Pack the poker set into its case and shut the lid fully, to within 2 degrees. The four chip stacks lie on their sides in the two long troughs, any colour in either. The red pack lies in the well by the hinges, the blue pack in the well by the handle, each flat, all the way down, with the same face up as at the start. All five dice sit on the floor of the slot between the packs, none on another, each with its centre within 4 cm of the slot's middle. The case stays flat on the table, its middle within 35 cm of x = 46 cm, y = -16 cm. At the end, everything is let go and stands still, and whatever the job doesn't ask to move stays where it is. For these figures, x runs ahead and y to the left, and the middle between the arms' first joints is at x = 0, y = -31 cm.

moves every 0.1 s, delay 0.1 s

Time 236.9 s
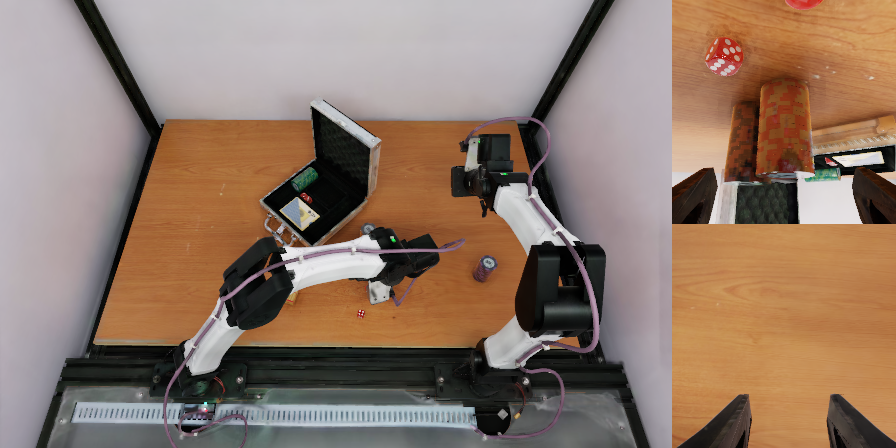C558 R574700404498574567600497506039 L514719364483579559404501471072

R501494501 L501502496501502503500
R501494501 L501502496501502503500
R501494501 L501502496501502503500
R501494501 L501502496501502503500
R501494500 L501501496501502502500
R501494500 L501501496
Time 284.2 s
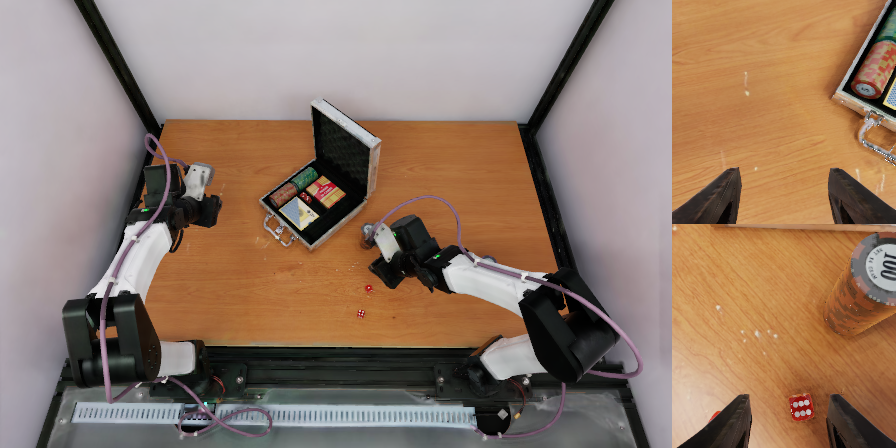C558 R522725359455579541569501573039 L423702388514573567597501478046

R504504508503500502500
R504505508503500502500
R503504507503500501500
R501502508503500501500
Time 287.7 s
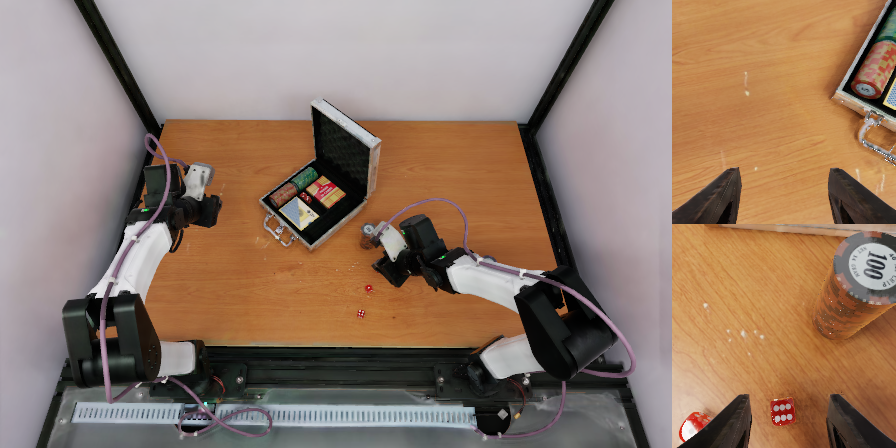C558 R524727362451577541564500577039 L423702388514573567597501478046

R495510497500489500500
R495510498500490500500
R497512498499492500500
R497512498499494500500
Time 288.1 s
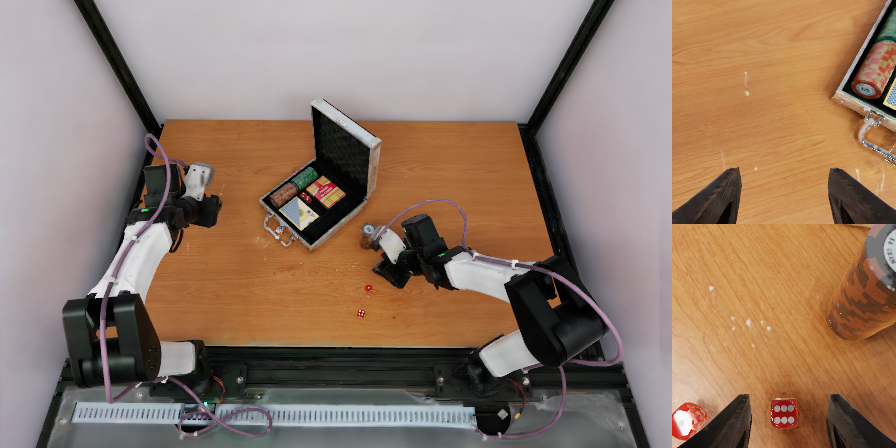C558 R524730361448577536556500583039 L423702388514573567597501478046

R497512498499496501500
R498510498
R499507498
R499504499
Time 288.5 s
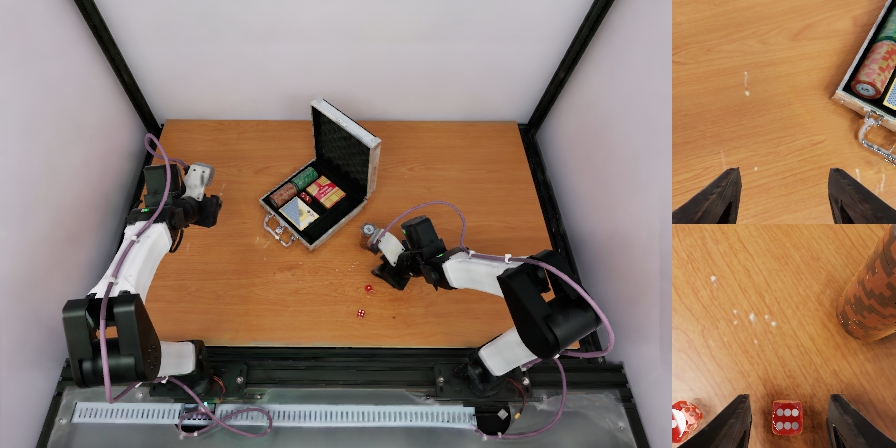C558 R524732361446577534553500585039 L423702388514573567597501478046

R499503499
R500504499
R500504498
R500504498
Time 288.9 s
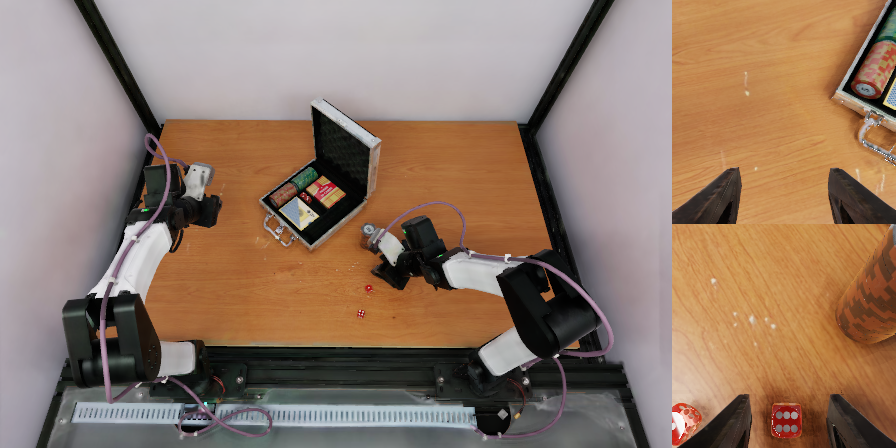C558 R523732361446576534553500585039 L423702388514573567597501478046

R500504498
R500504498
R500504498
R500504498
R500504498
R500504498
R500503498
R500502499
hold
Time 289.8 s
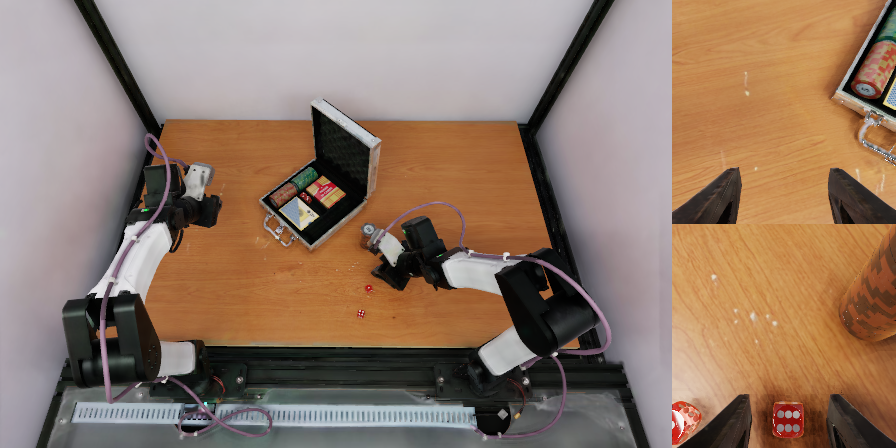C558 R523733361445577533553501585039 L423702388514573567597501478046

hold
R500501500500500499468
R500501500500500499468
R500501500500500499481
R500501500500500499493
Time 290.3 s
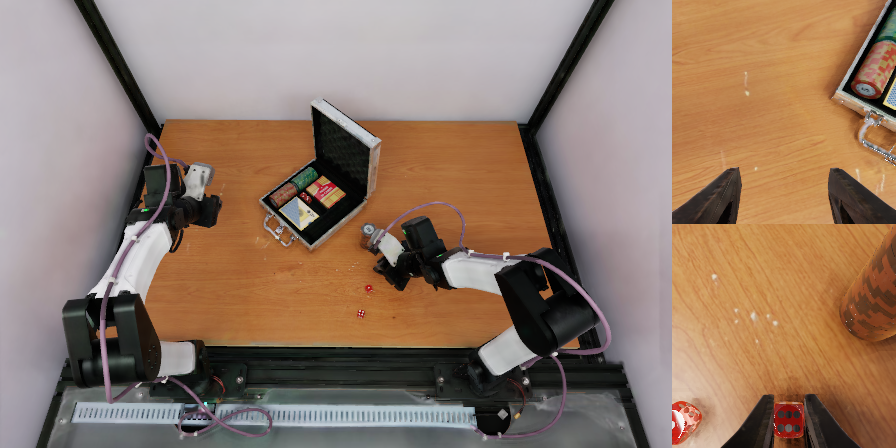C558 R523733361445577533553501585014 L423702388514573567597501478046

R500501500500500499493
R500501500500500499493
R500486500
R499471500501501499490
R490454505502503497490
R481439512506505496490
R469447517506506496490
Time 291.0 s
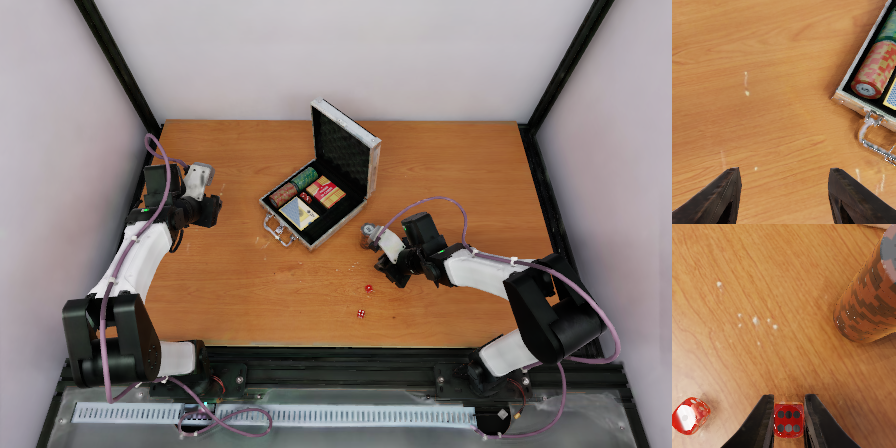C558 R522727362447577534553499585014 L423702388514573567597501478046

R466466517504508495490
R471485515501510494490
R471498519500511493490
R470499523502511494490
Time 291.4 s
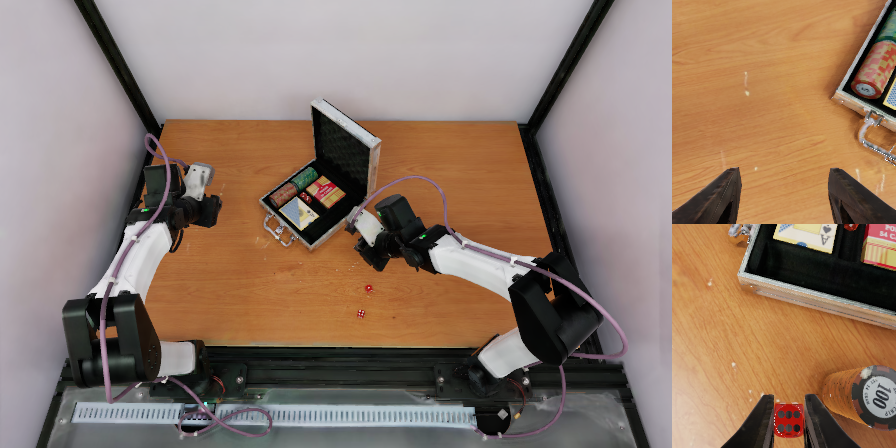C558 R510716367449576540554492584014 L423702388514573567597501478046

R469495526504510496490
R469492531505510497490
R470491535506510497490
R471490537506510497490
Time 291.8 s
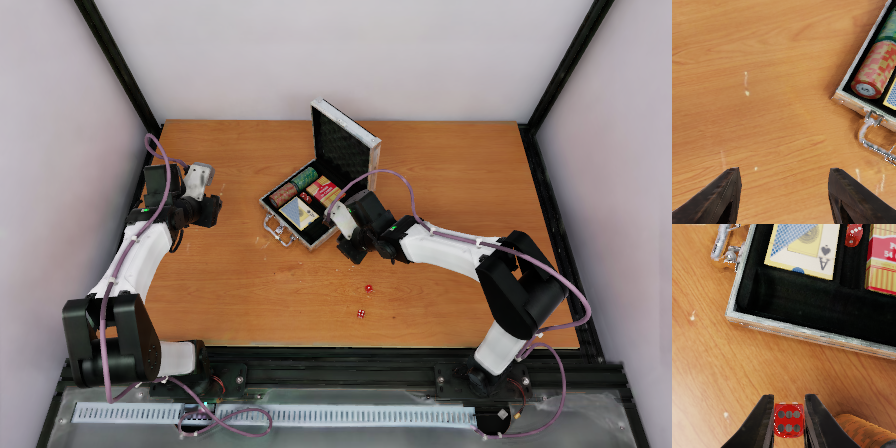C558 R500718374456578544558487580014 L423702388514573567597501478046

R475492538506509497490
R478492539506509496490
R482492539505508496490
R484493541506508496490
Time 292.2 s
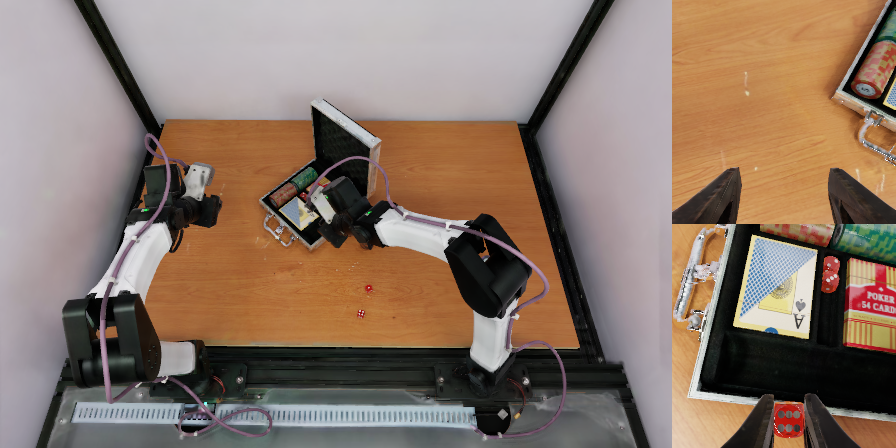C558 R491718386461577550562482576014 L423702388514573567597501478046

R488494539505508496490
R491495536505508496490
R495495530504507496490
R498497524504506497490
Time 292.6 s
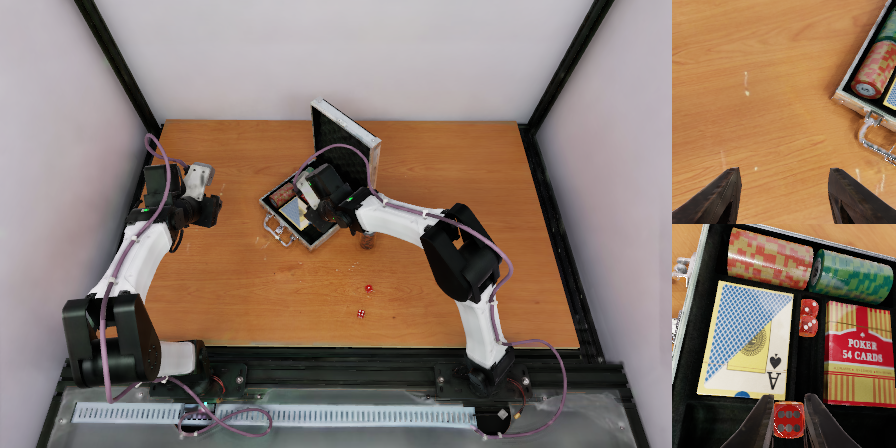C558 R484719396465576555565477573014 L423702388514573567597501478046

R500498520503506497490
R502499519503505497490
R502498518503505498490
R503497516503505498490
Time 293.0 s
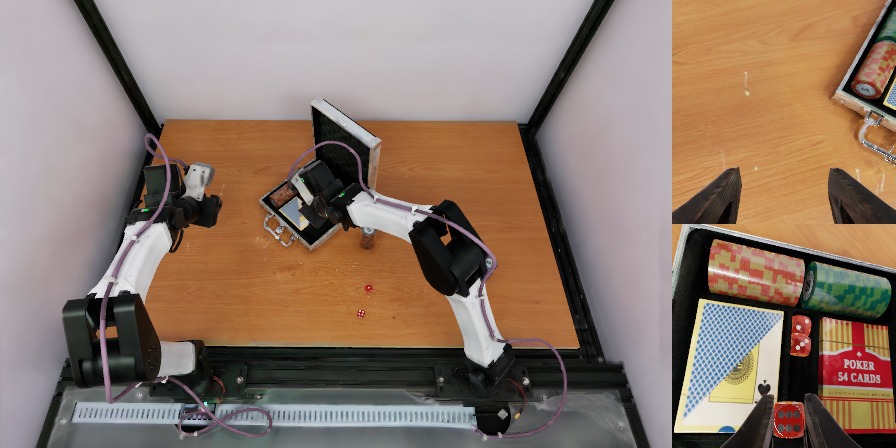C558 R482721401467576557565475571014 L423702388514573567597501478046

R503495516504505498490
R502494516504505498490
R502494516504505499490
R503493515503505499490
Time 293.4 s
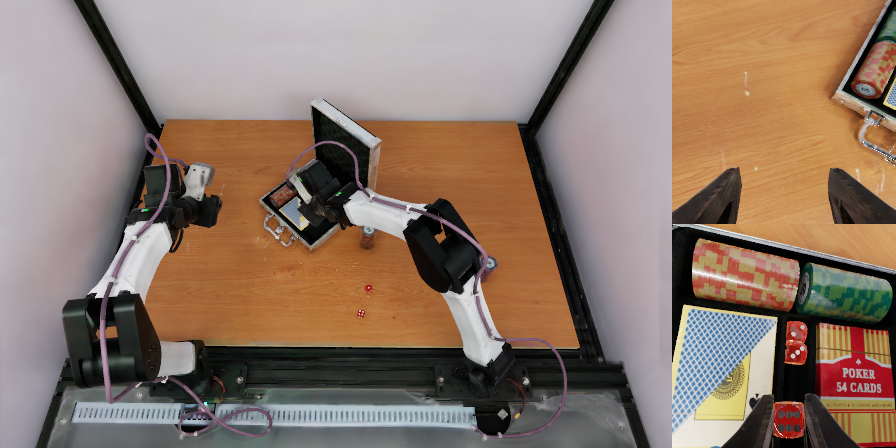C558 R481723403469576558566473570014 L423702388514573567597501478046

R504492512503504499490
R504490511503504499490
R505490509503504499490
R505490509503504499490
